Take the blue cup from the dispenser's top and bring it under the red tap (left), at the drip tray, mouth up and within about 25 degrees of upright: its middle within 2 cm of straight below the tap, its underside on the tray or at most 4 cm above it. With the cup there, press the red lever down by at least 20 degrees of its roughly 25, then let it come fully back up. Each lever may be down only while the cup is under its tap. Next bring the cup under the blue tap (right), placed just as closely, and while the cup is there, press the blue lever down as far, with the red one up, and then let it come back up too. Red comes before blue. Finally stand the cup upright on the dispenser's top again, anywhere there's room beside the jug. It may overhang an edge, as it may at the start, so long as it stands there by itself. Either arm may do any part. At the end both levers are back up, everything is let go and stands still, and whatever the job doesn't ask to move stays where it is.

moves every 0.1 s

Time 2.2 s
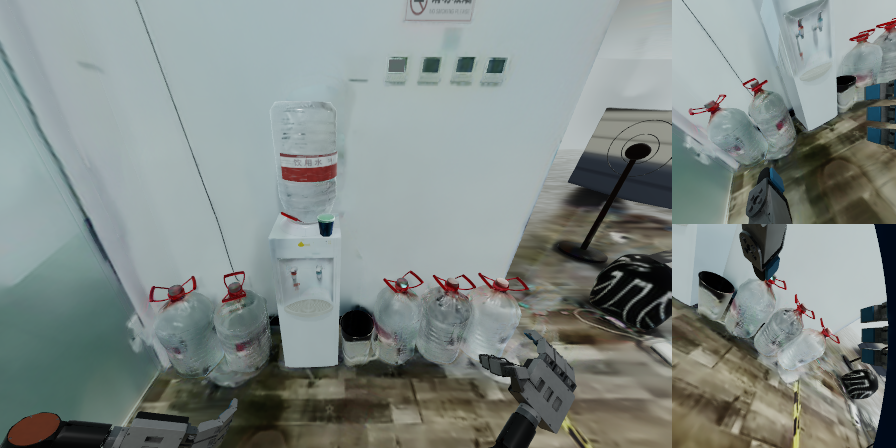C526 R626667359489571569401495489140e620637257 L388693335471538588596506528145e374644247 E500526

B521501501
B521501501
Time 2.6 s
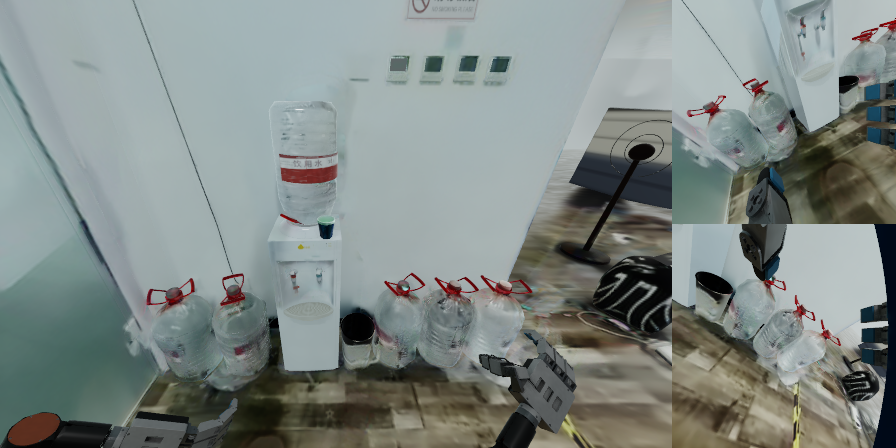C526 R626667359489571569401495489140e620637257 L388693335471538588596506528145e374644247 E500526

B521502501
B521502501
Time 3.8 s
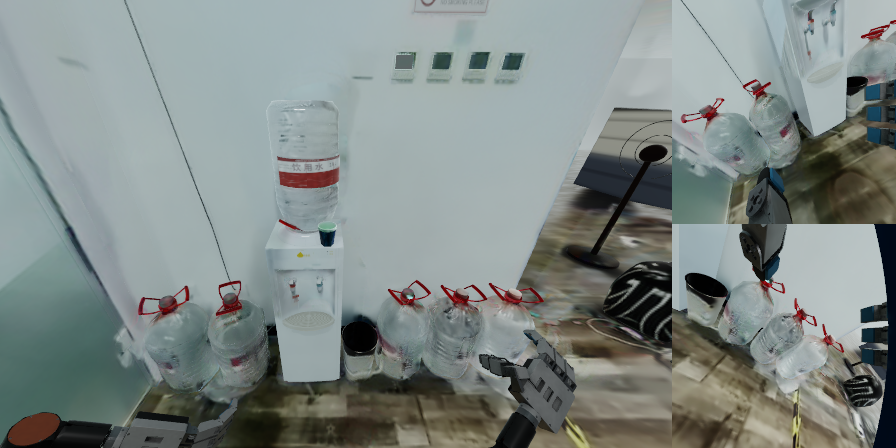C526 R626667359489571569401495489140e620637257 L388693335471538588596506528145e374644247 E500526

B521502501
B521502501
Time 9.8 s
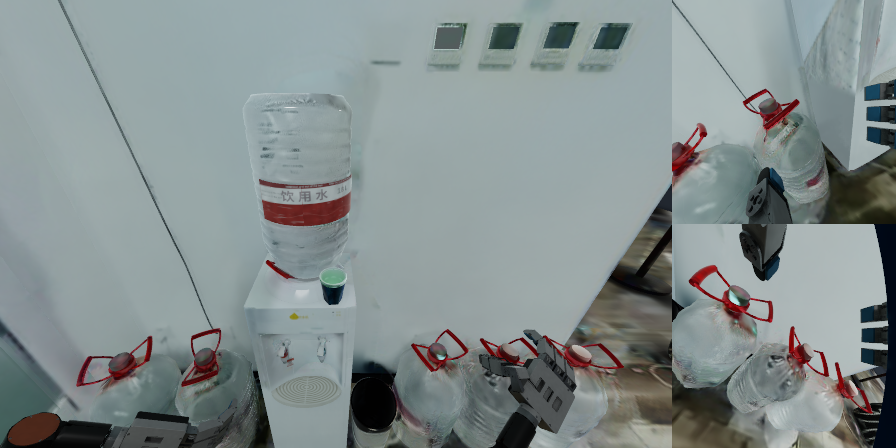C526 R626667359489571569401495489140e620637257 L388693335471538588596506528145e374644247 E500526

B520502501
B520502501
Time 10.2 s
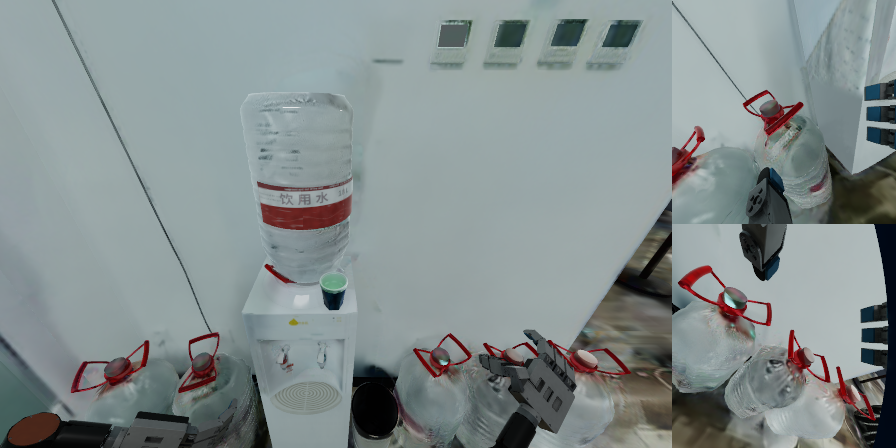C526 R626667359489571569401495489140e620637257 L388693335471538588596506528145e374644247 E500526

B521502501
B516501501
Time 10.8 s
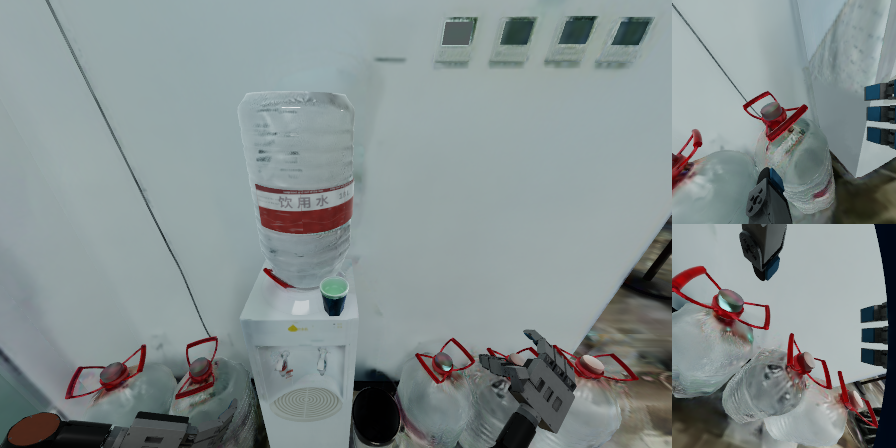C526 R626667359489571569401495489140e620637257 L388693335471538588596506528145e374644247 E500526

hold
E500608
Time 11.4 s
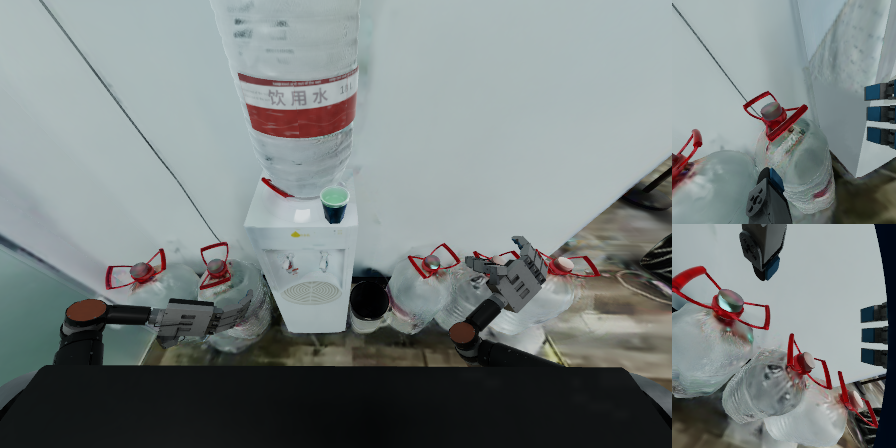C547 R626661356489571569401495489140e620632254 L388688333472538588596506528145e374638245 E500548

hold
R494499496500496498500 L510495499501502499469
R489498492501491496500 L520489499501504498469
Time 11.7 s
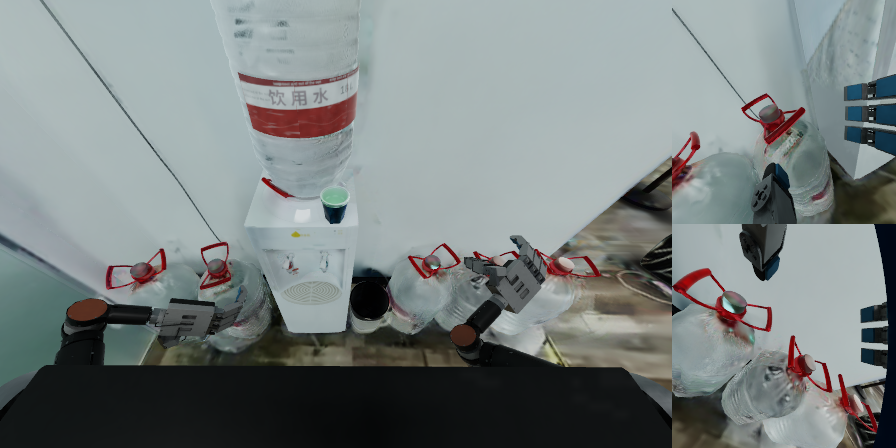C547 R624660355487571569401497485140e622632252 L391686332474538589596505526108e375638245 E500548

R484498487501486495500 L531483498502506497507
R479497484500483493500 L538479498503508496500
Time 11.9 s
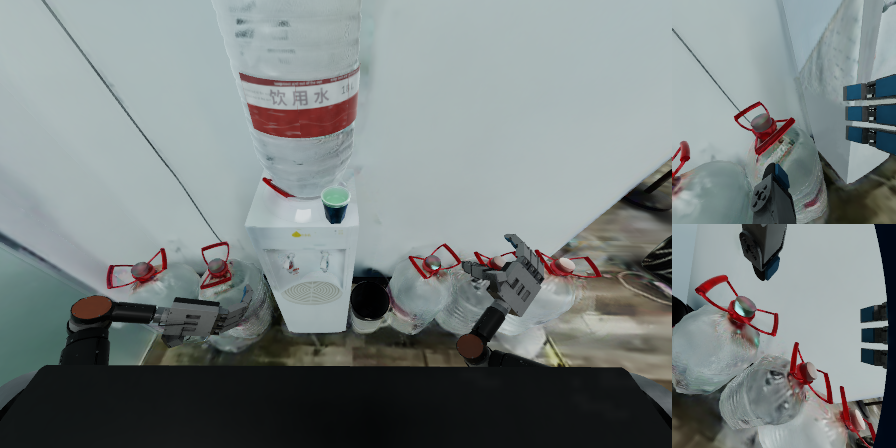C547 R620659353482571568404502473140e627632249 L399682332480537591598502521109e377638245 E500548

R477497483501481492500 L543477498503509496500
R476497482501480492500 L547475498503509496500
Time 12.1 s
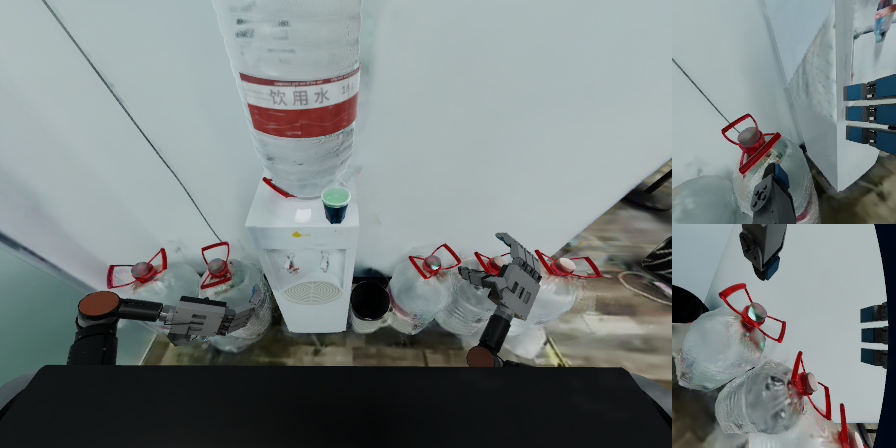C547 R614659349477572565409507459140e633631246 L408677331487536592599499514109e380638246 E500548

R476497481501480492500 L548474498503509495500
R476497482501480492500 L548474498503510495500
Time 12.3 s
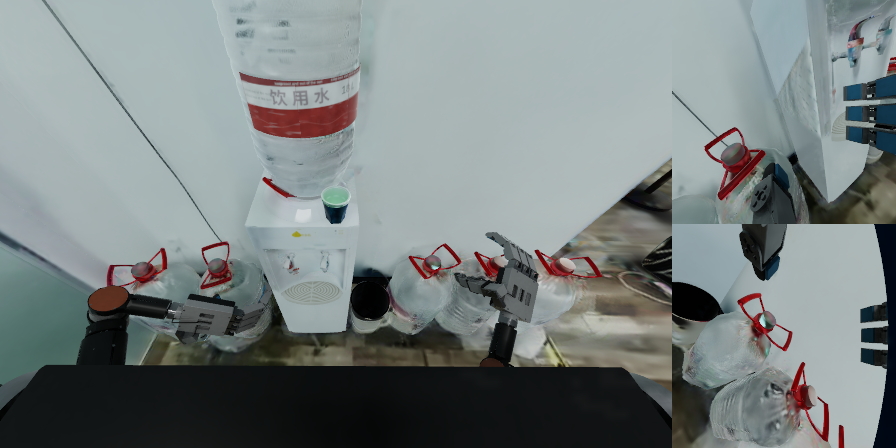C547 R608658345471573562417513446140e640629244 L419672330495534594600495507109e384638248 E500548

R476497482501481492500 L548474498503510496500
R476496482501481492500 L547473498504509496500
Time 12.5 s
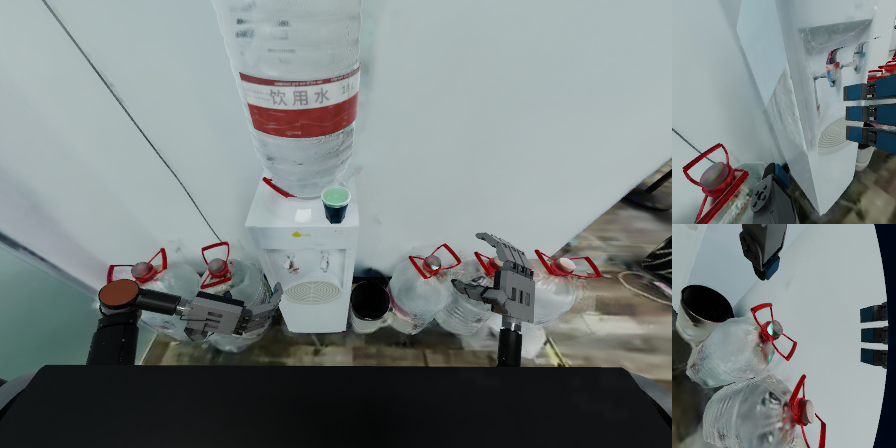C547 R603657341467575558427518434140e645626243 L429666330503532595600492500110e388637250 E500548

R476496482501480491500 L547472498504509495500
R476496483501480491500 L547472498503509495500
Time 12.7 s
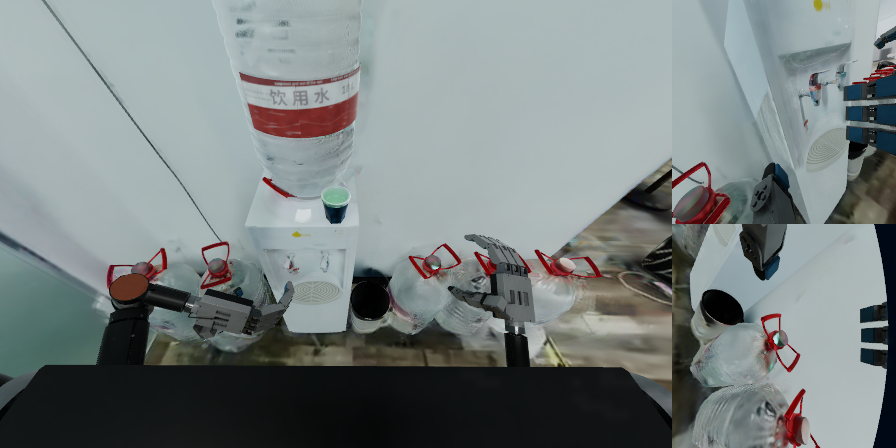C547 R597656337463577553439523424140e650623243 L439660329510530595599488493110e392637252 E500548

R476496483501480492500 L546470499503509496500
R476496483501480492500 L545468499503508496500
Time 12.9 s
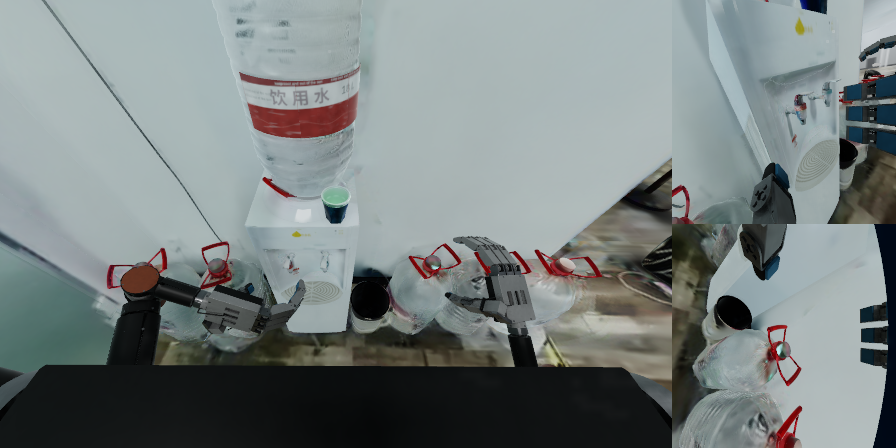C547 R591655333460579547453527416140e655620244 L449654329517527595598486486110e396635255 E500548

R476496483502480492500 L542465500502507496500
R476495483502480492500 L541463501502507497500e512491520
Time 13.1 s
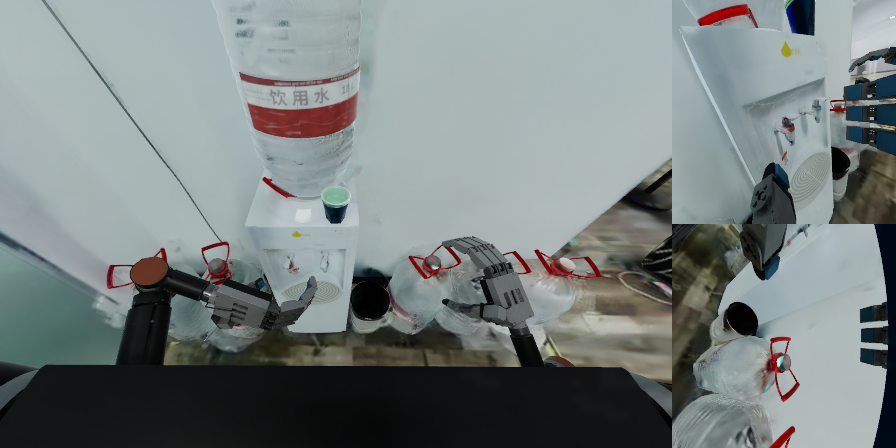C547 R586654330457580542469530410140e658616246 L458646328523526594597483481110e400633258 E500548

R477495484501481491500 L539460502503506497500e509489521
R476495484501481492500 L536459502502505498500
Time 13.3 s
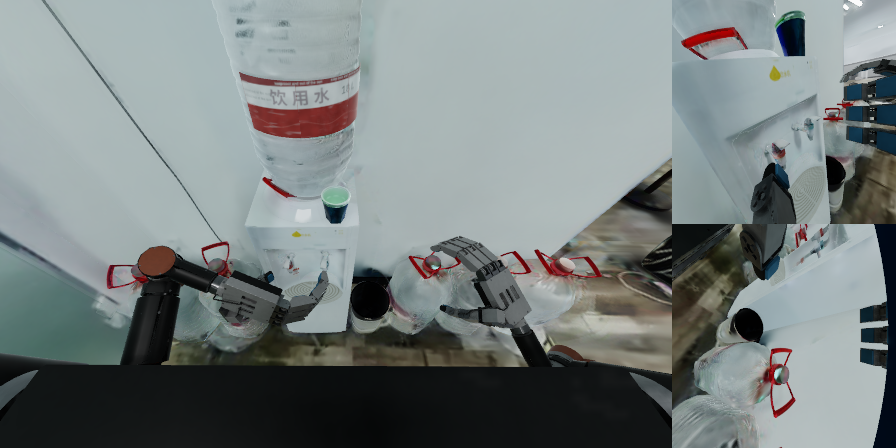C547 R580654326457583535484532407139e662613249 L466638329527524593596482477110e403631263 E500548

R476495484502480492500 L534456503502504498500
R476495484502480492500 L532454504502503498500
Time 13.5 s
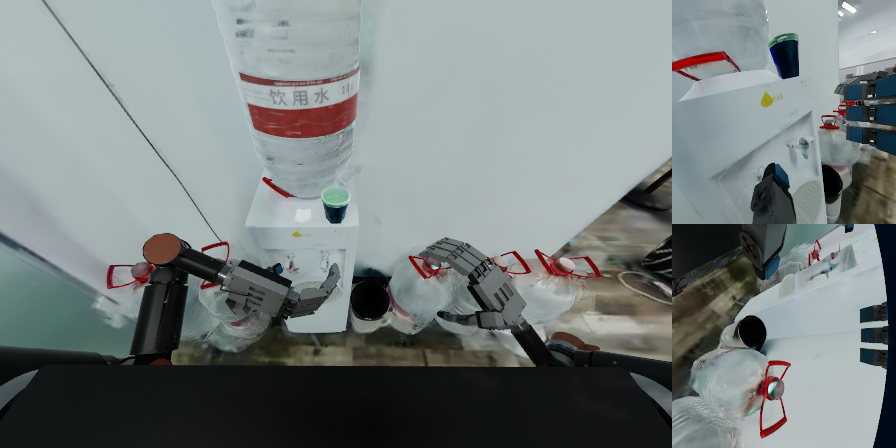C547 R574653322457585529501533406139e664609252 L473628329530523593595481475110e407627268 E500548

R476494484502481492500 L529453505e507481529
R476494484502481492500 L528452506501502499500e502479532
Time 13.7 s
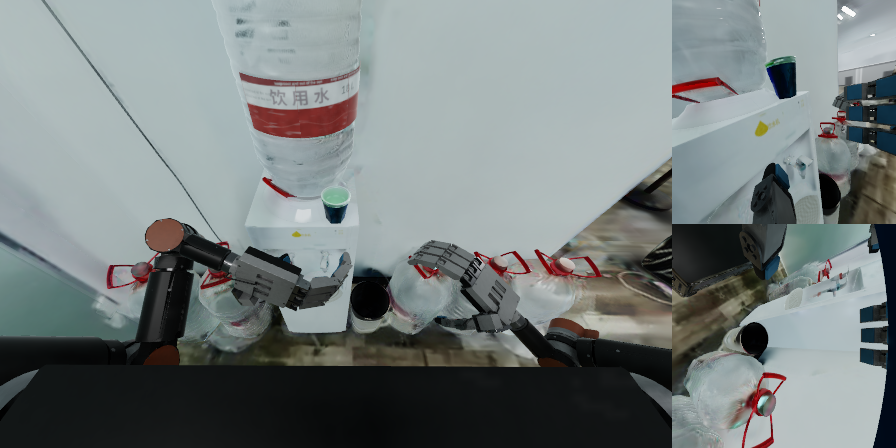C547 R569652318458588524517534407139e665606256 L479618330530523592594480474110e410623274 E500548

R476495485502480492500 L524453506
R475495485502480492500 L524449506
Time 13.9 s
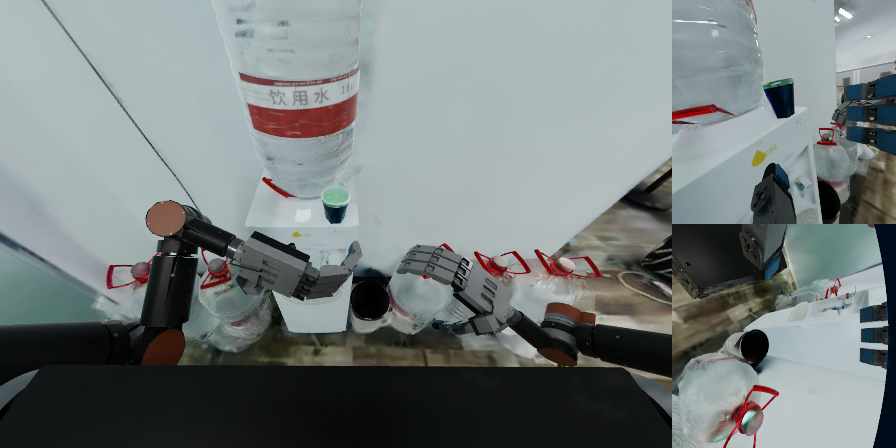C547 R563651314460590518534533412139e665603261 L484608332531523592594480473110e413617280 E500548

R476494486502482492500 L522453505
R477495486502482493500 L519457505e501472527
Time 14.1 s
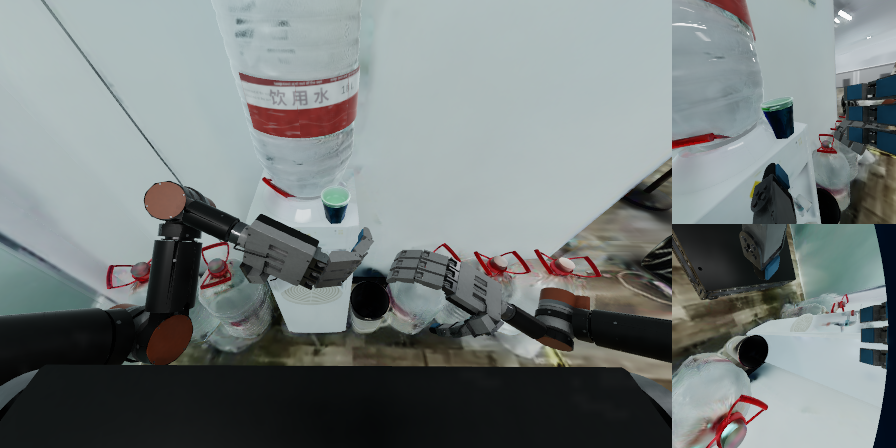C547 R558650311463592513547531418139e665600266 L489598332532523592594480473110e416611285 E500548

R482495490501486495500 L515467504e491478525
R487496493501490496500 L510476504
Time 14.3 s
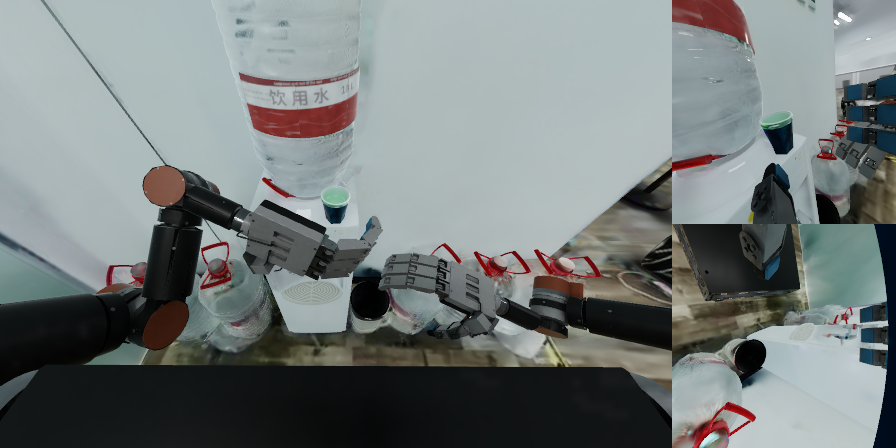C547 R555649309465593510556530423139e664598270 L492592333532522592594480472110e415607289 E500548

R494498496501495498500 L505488502
L501496500
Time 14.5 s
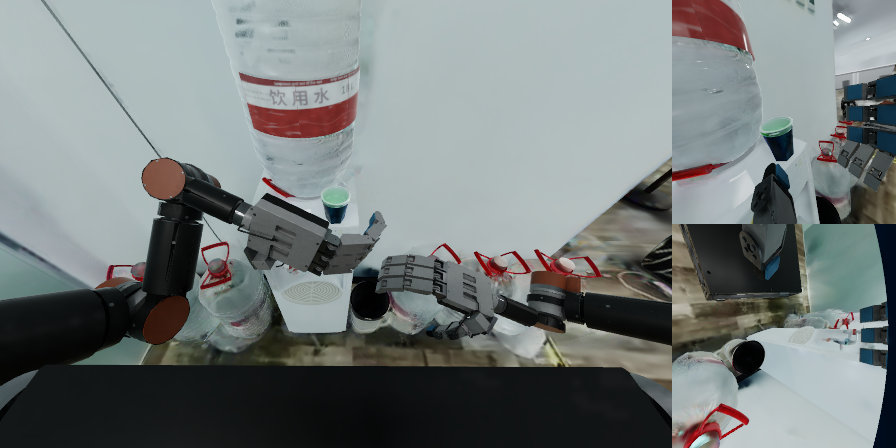C547 R554649308466593510558530424139e663597272 L492590333532522592594480472110e415605291 E500548

hold
hold
L502500508504499499500
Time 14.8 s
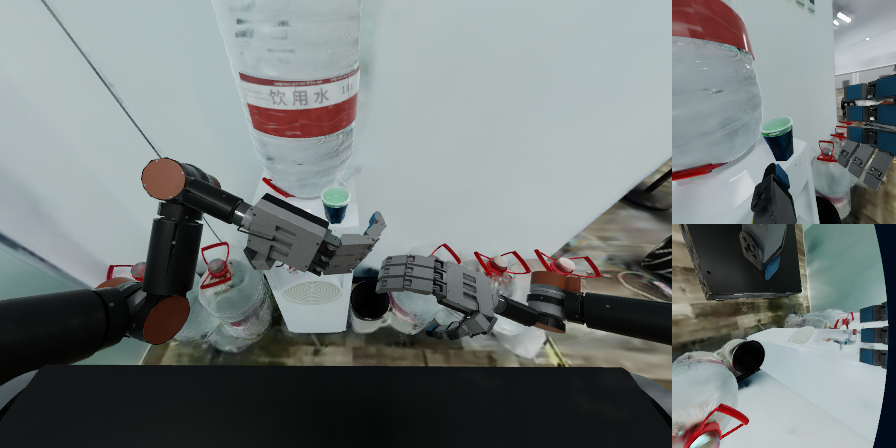C547 R554649308466593510558530424139e663597272 L493590334532520593594480472110e415605291 E500548

L504500516508497499500
L505501522510496498500
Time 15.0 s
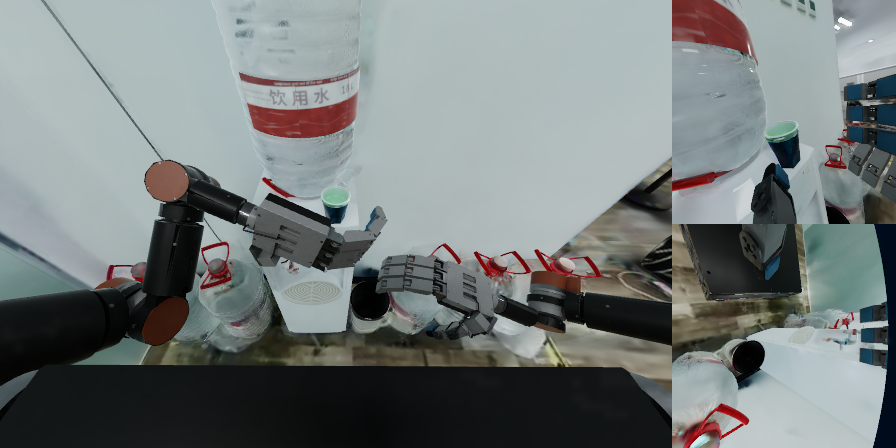C547 R554649308466593510558530424139e663597272 L494590338529513595594481473110e414605291 E500548

L506501526512496498500e480503505
L506502526509497499500e479498510
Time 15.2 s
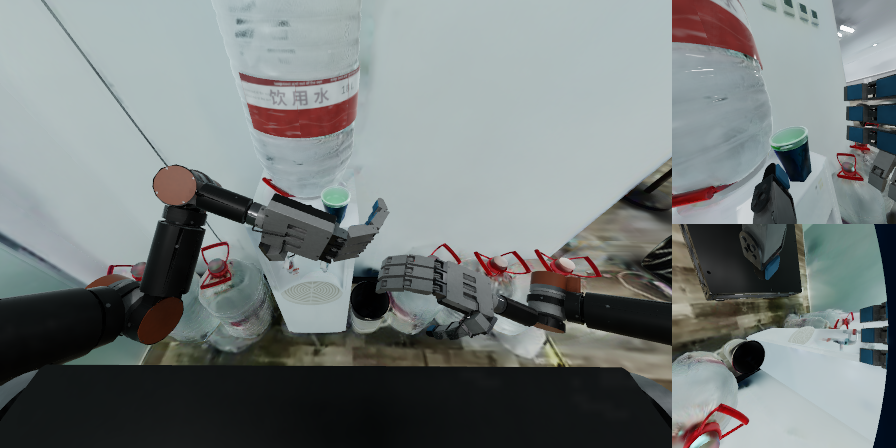C547 R554649308466593510558530424139e663597272 L495590344527505596595481474111e411606292 E500548

L505502527506498500500
L505501523
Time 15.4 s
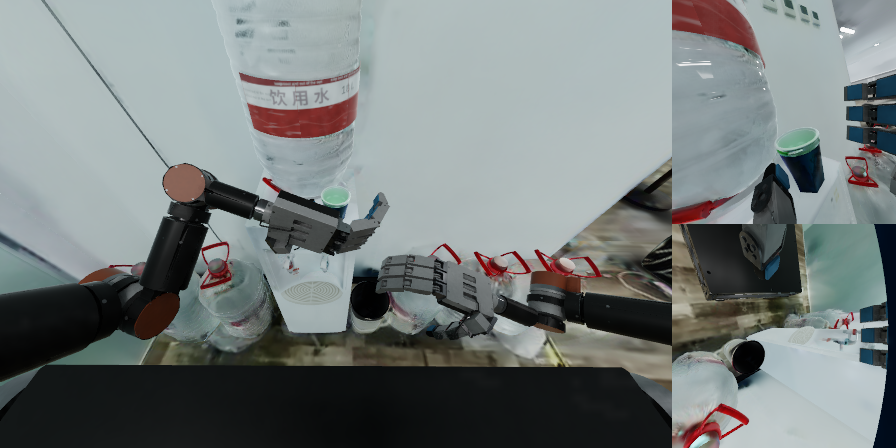C547 R554649308466593510558530424139e663597272 L496590350526501597595482475111e410604293 E500548

L504501519
L503500516e492488511
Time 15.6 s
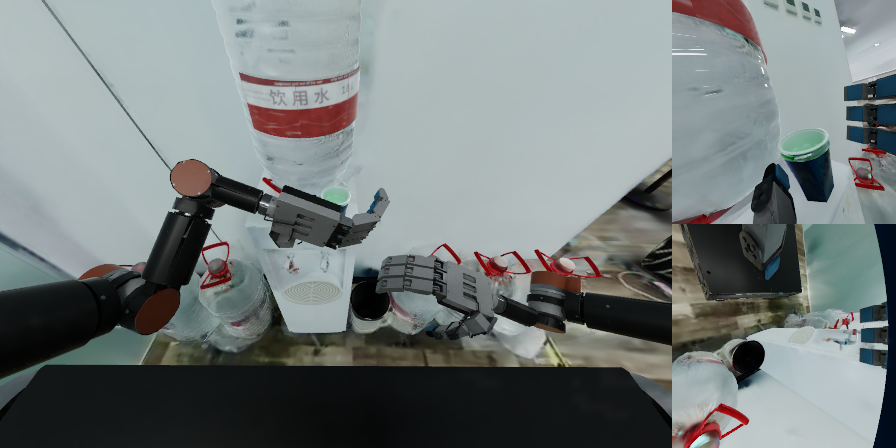C547 R554649308466593510558530424139e663597272 L497590354526501597595481475111e410602295 E500548

L503499514e490489511
L501500508
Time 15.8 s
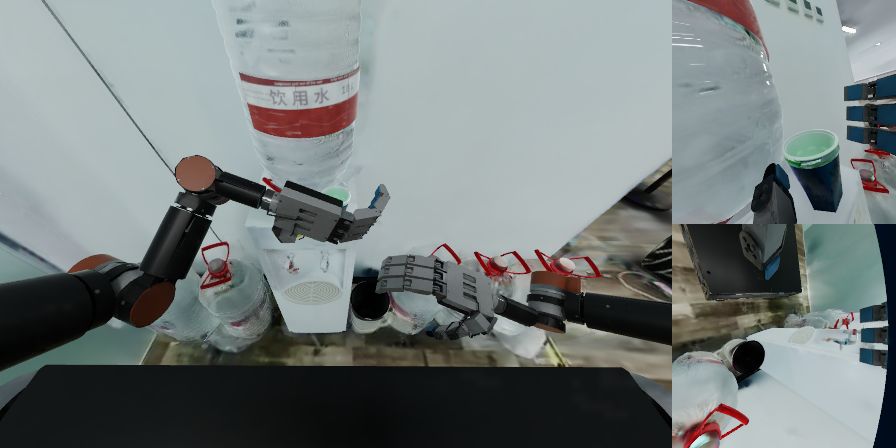C547 R554649308466593510558530424139e663597272 L498590356525501597595482475111e408600297 E500548

hold
hold
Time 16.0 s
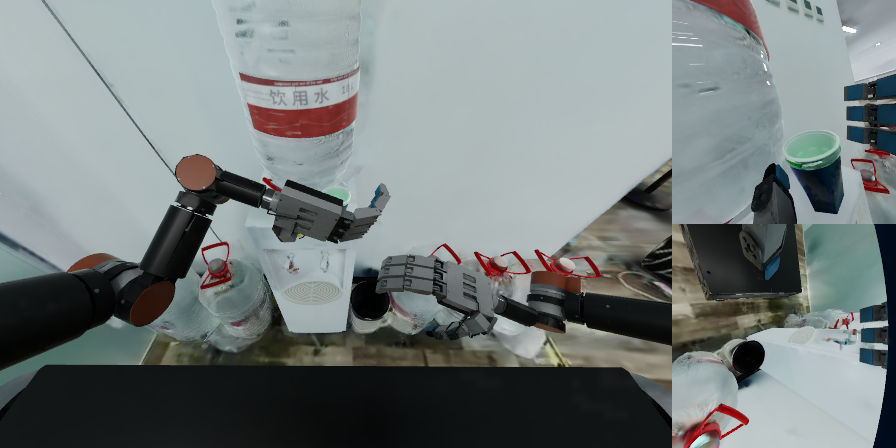C547 R554649308466593510558530424139e663597272 L498590356525501597595482475111e408600297 E500548

hold
L500500500500500500460
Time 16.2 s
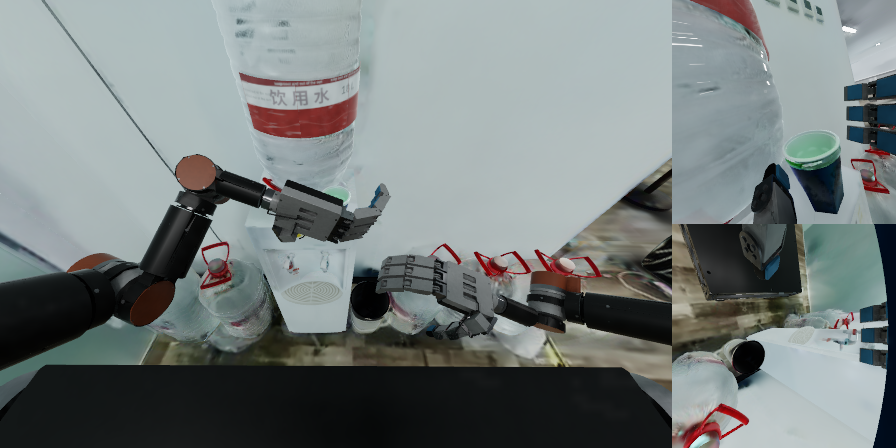C547 R554649308466593510558530424139e663597272 L498590356525501597595482475089e408600297 E500548

L500500500500500500460
L500500500500500500477
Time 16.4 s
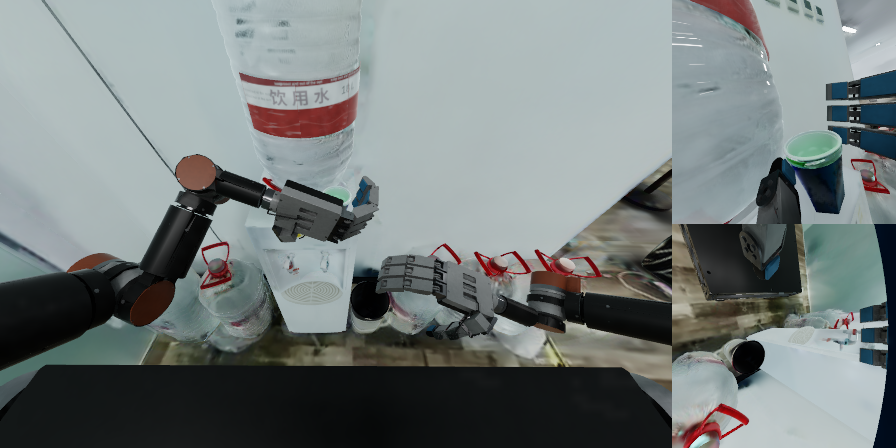C547 R554649308466593510558530424139e663597272 L498590356525501597595482475060e408600297 E500548

L500500500500500500473
hold
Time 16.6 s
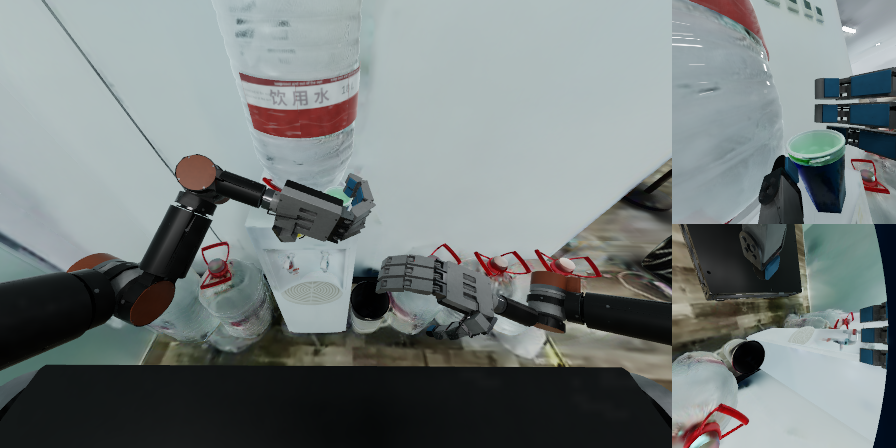C547 R554649308466593510558530424139e663597272 L498590356526501597595482475044e408600297 E500548

hold
hold
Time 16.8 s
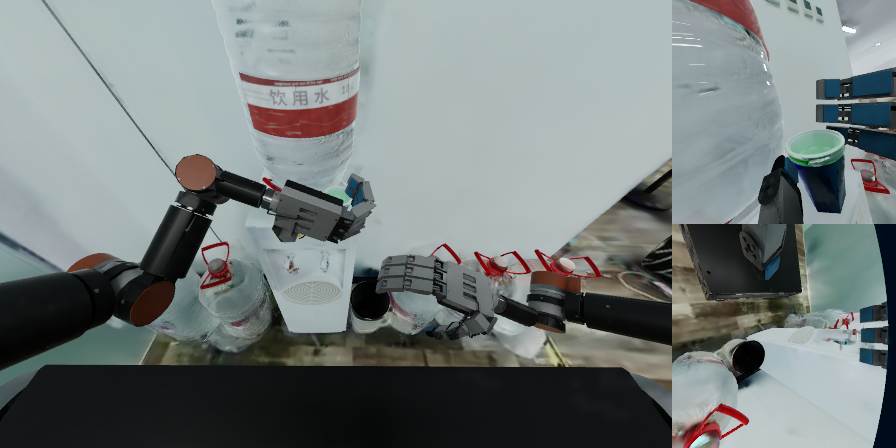C547 R554649308466593510558530424139e663597272 L498590356526501597595482475044e408600297 E500548

hold
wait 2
L500495499
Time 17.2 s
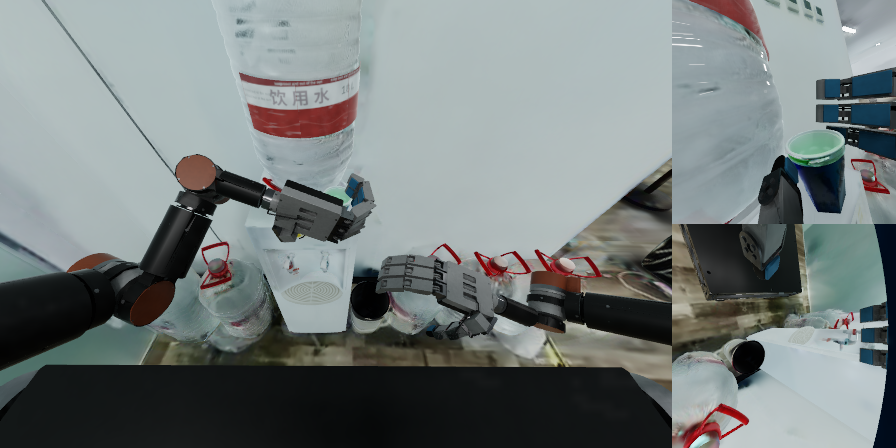C547 R554649308466593510558530424139e663597272 L498590356525501597595482475044e408599297 E500548

L500489498
L500486499
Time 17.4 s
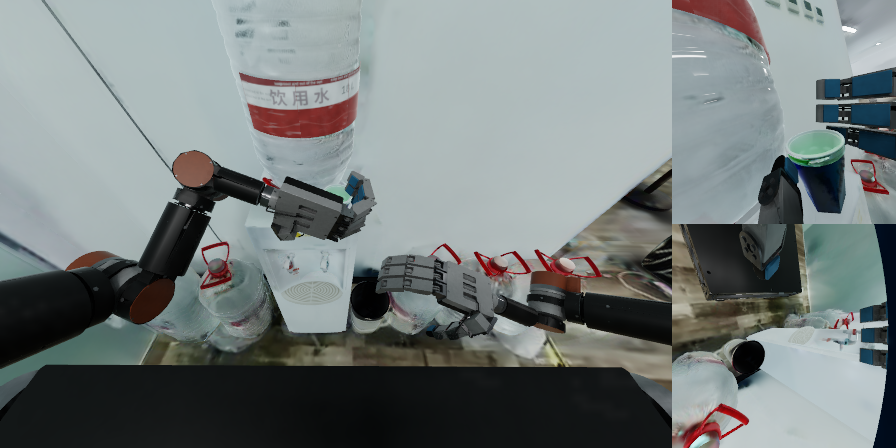C547 R554649308466593510558530424139e663597272 L498588356525501597595482475044e408598298 E500548

L500487499
L500492499e492494505
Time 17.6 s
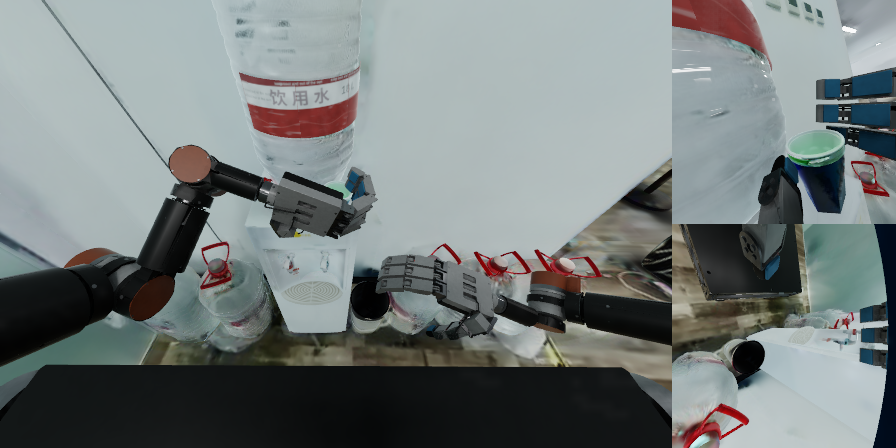C547 R554649308466593510558530424139e663597272 L498585356525501597595482475044e408597299 E500548

L500498500e492497504
hold
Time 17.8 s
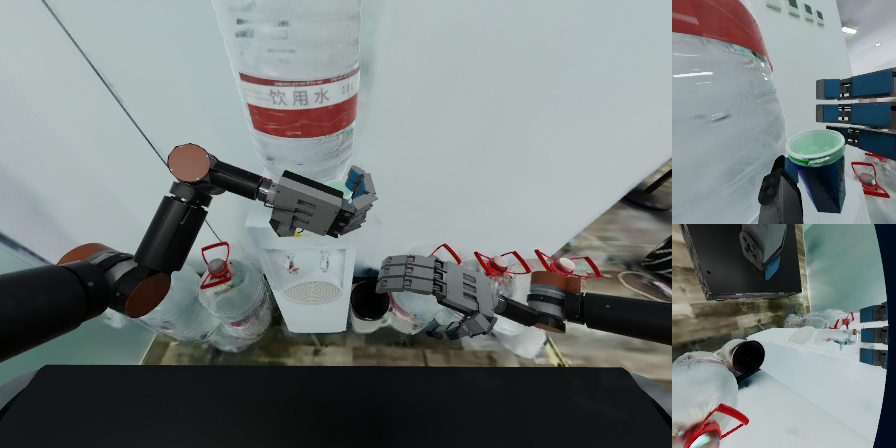C547 R554649308466593510558530424139e663597272 L498585356525501597595482475044e406596300 E500548

hold
hold
L500499486500501500500
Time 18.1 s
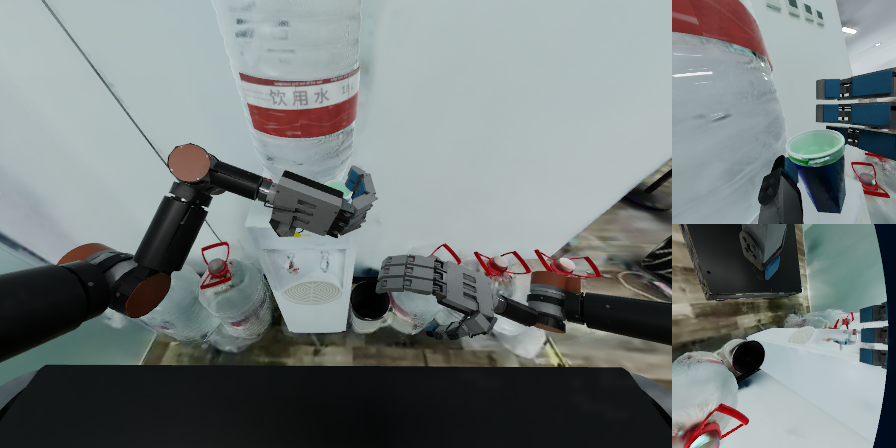C547 R554649308466593510558530424139e663597272 L498585354526501597595482475044e406597299 E500548

L499499473500502500500
L498500461500503500500
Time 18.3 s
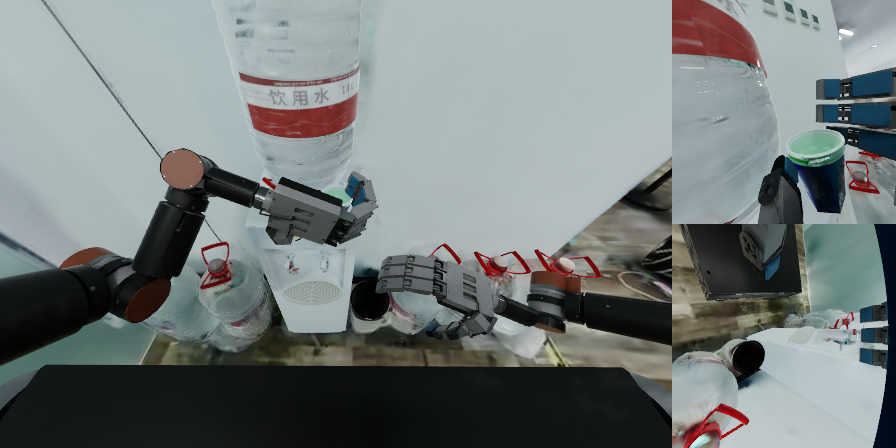C547 R554649308466593510558530424139e663597272 L497584347527501596595482473044e405599298 E500548

L498500453500504500500
L494510454501504500500e482521489
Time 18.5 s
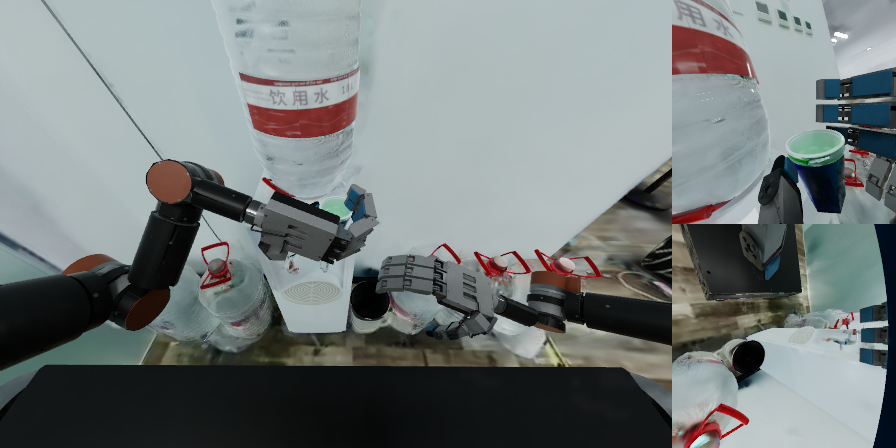C547 R554649308466593510558530424139e663597272 L497585337530501595594482471044e403603296 E500548

L489519457e476525486
L480537471500501500500
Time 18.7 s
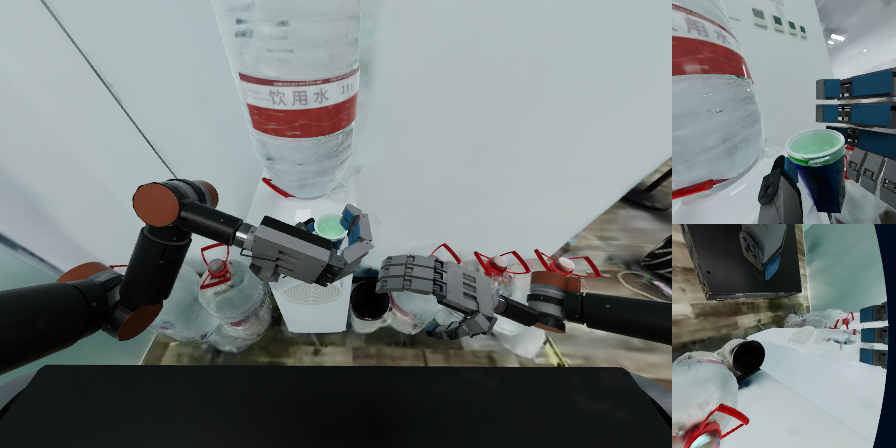C547 R554649308466593510558530424139e663597272 L493590329531500595593482469044e397609292 E500548

L474550485
L471557492
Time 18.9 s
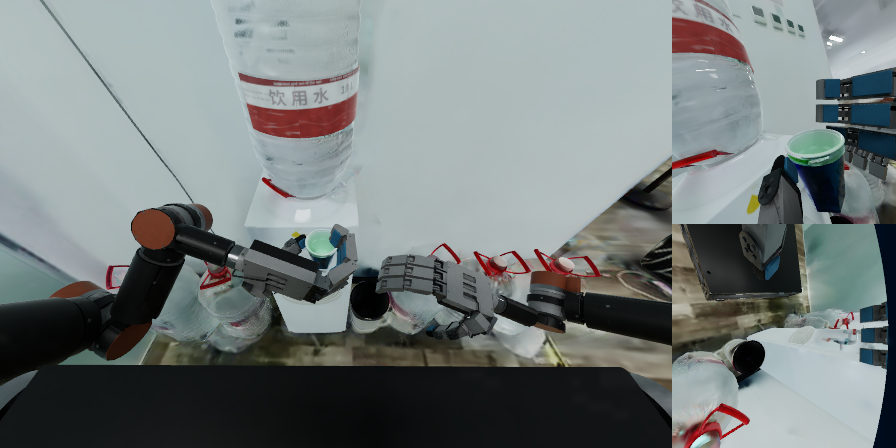C547 R554649308466593510558530424139e663597272 L488601327532500595593481469044e390617286 E500548

L471557495
L471557495
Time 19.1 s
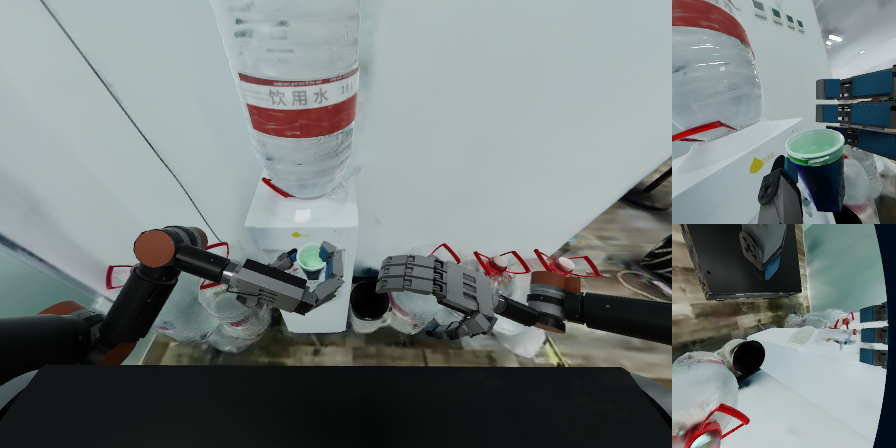C547 R554649308466593510558530424139e663597272 L482613326532500595593481469044e383623278 E500548

L470557495
L472558496
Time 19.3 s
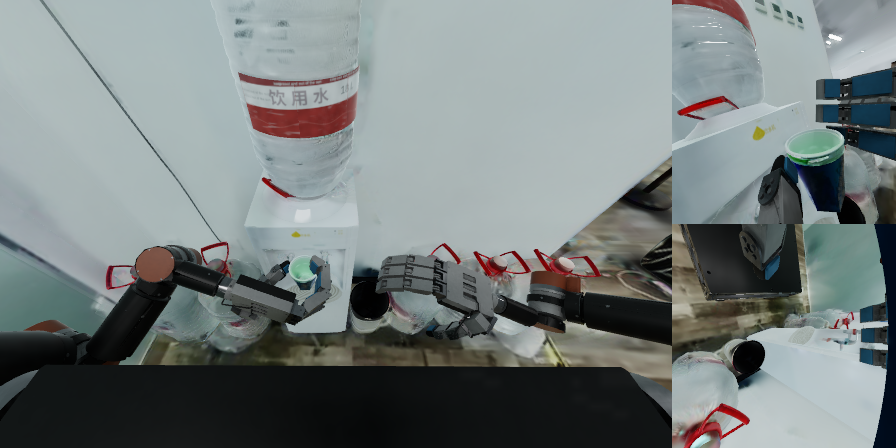C547 R554649308466593510558530424139e663597272 L476625325532500595593481468044e376627270 E500548

L474560496
L477560496499496501500
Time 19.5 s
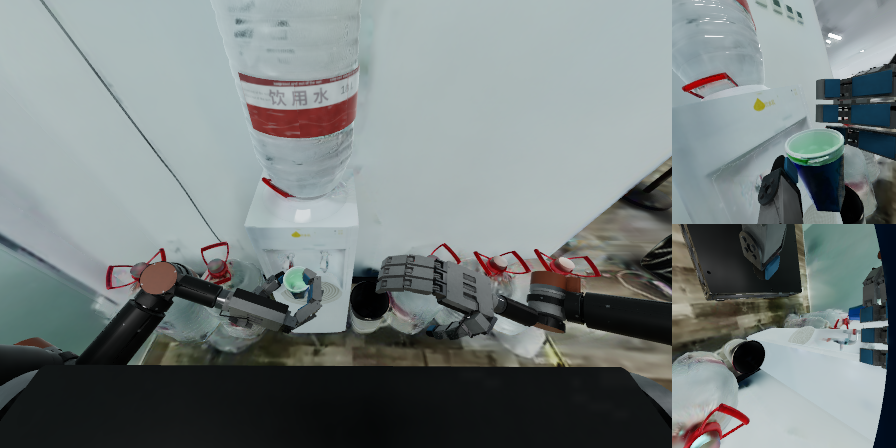C547 R554649308466593510558530424139e663597272 L470637325531499595593482469044e372630263 E500548

L480561497499494501500
L482562497498494500500
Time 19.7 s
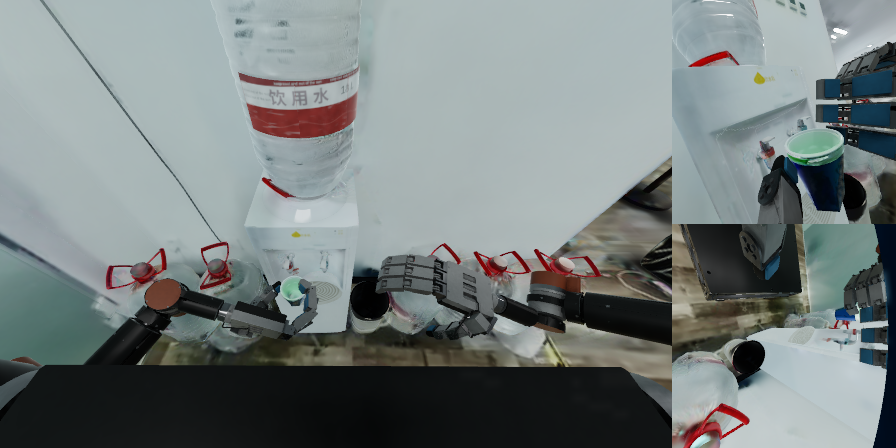C547 R554649308466593510558530424139e663597272 L466650325527499596595482474044e370633255 E500548

L483562497498494500500
L484558497498494500500
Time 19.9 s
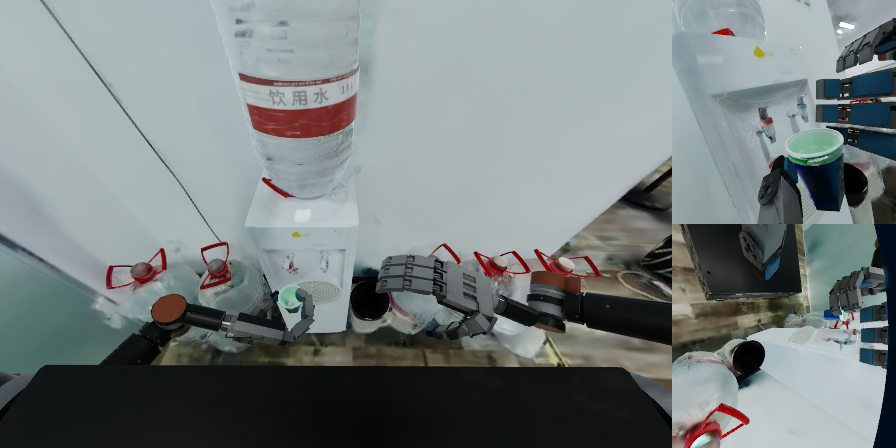C547 R554649308466593510558530424139e663597272 L463663324523500597596482478044e370634249 E500548

L485554497498495500500
L488542498499496500500
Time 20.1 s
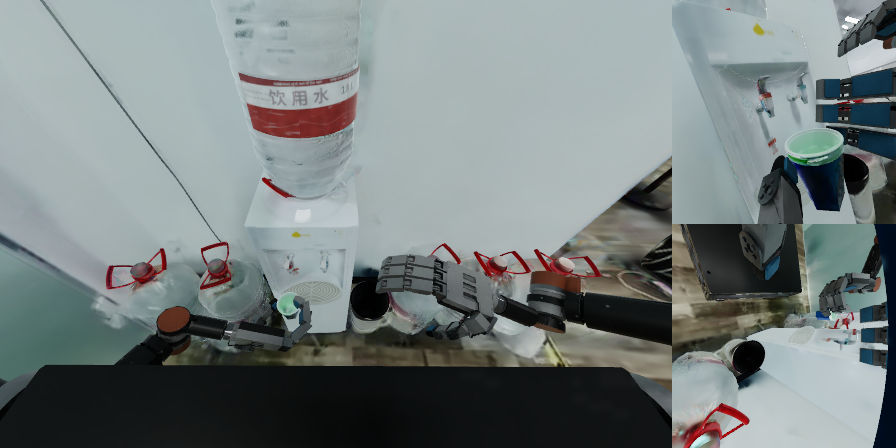C547 R554649308466593510558530424139e663597272 L460674324519500598596482481044e371635245 E500548

L492531499499496500500
L496516499
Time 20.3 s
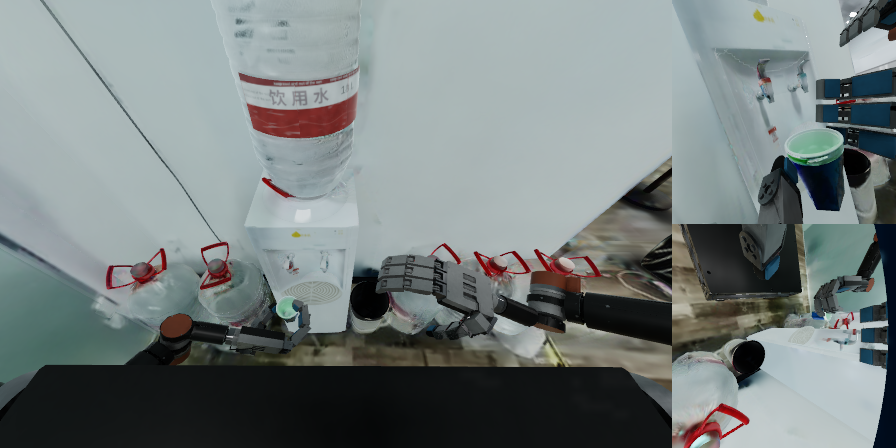C547 R554649308466593510558530424139e663597272 L458679324517501599597482483044e372635243 E500548

L499504499
hold
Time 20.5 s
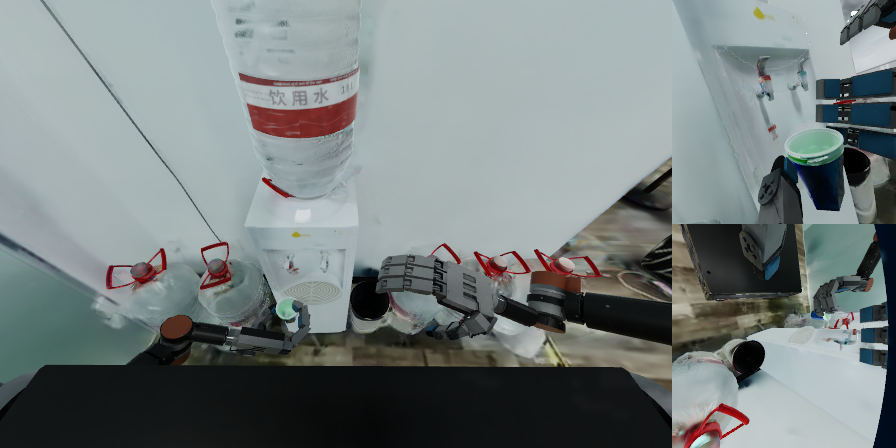C547 R554649308466593510558530424139e663597272 L458680324517501599597481484044e373635244 E500548

hold
R486500500 L502501513
R472500500 L504502525
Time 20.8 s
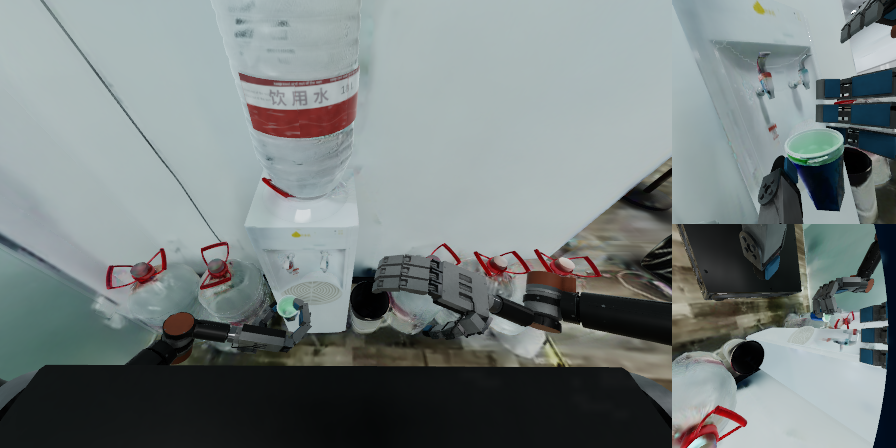C547 R550649309466594511558529424139e661598273 L459680327517501599597481484044e374635247 E500548

R456499499 L505500532
R445499498 L505501533
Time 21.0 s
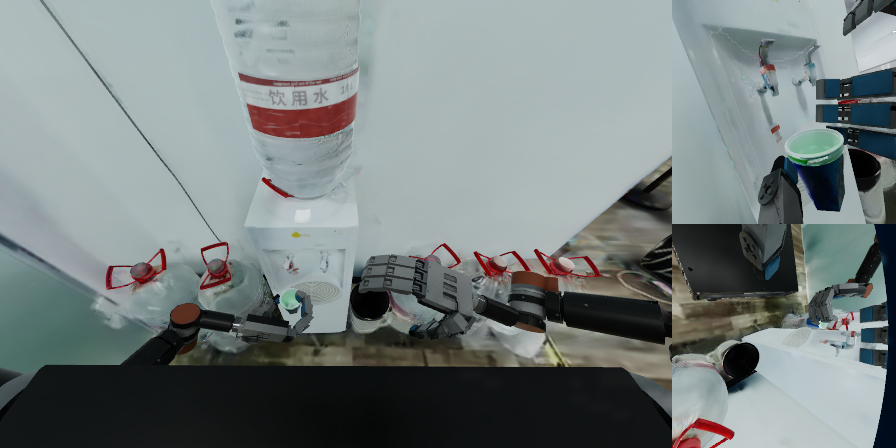C547 R539649309467594511558529424139e655601276 L460681334517501599597481484044e377635252 E500548

R439498497 L504500528
R437498497 L502499522
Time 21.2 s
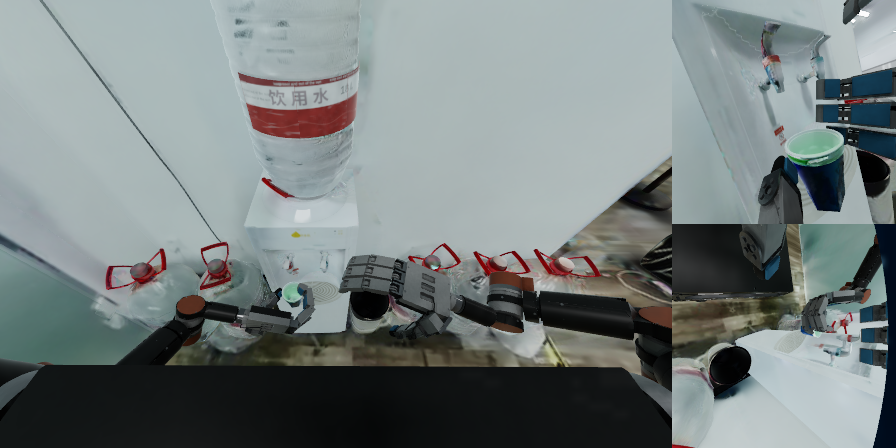C547 R526649309467594511558529424139e647605280 L461681339517501599597481484044e380633258 E500548

R436498497 L501500519
R436498497 L500500518
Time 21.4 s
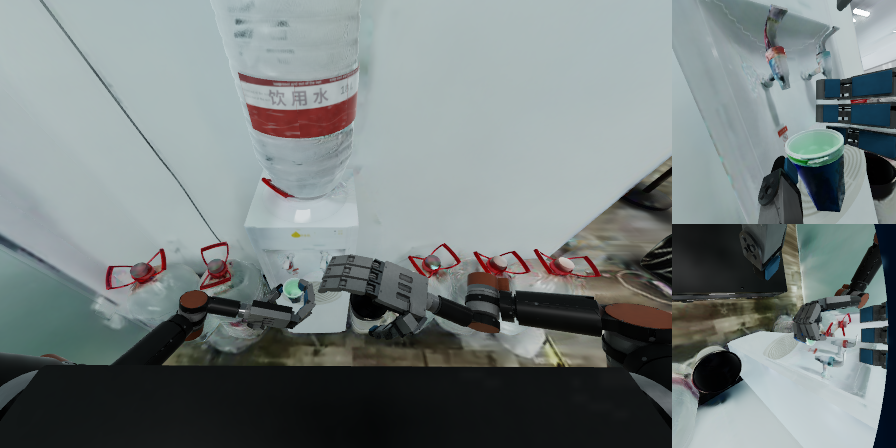C547 R513649309467594511558529424139e636609283 L461681343517501599597481484044e381632261 E500548

R443499498 L500499510
R452500499 L500499502
